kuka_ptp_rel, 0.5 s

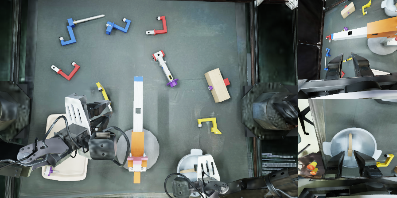R joints 37 6 32 1 47 32, -211 -206 31, -5 4 -100, 99 10 -5, 29. L joints -18 -10 29 46 51 -38, 5 80 188, 41 -55 -73, -89 -6 -46, 25. Camera -3 -2 699, 7 -5 -100, 0 -100 5

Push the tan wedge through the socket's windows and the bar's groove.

R: PTP_REL {A1 0.10, A2 0.61, A3 0.26, A4 0.00, A5 -0.88, A6 0.10}
R: GRIP(28.6)
L: GRIP(26.0)
